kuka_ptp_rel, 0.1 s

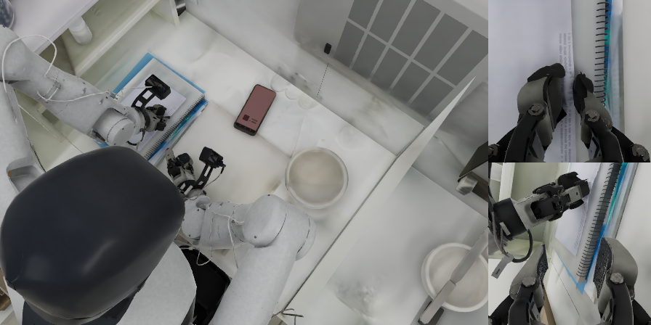R joints -163 102 123 -106 78 -31 -54, 320 194 91, 46 86 -24, 24 -38 -89, 49. L joints 135 44 -96 -125 -52 26 21, 397 315 46, 59 0 -81, 0 -100 0, 8. Camera 133 -208 1200, 25 20 -95, 62 -78 0

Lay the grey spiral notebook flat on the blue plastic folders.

R: GRIP(48.2)
L: PTP_REL {A1 -0.19, A2 -0.03, A3 0.10, A4 -0.09, A5 0.00, A6 -0.05, A7 -0.13}
L: GRIP(30.4)
